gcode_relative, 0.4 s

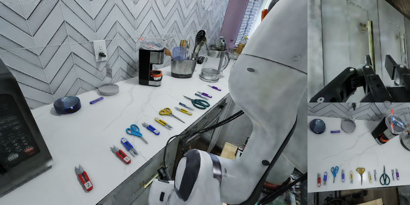R 291 204 -86, 53 -48 -70, -73 15 -66, 29. Camera 152 512 478, 48 -70 -53, -81 -59 5

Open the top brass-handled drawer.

G91 G1 X2.7 Y1.7 Z-10.9 A-0.9 B-1.5 C2.3 S29.1
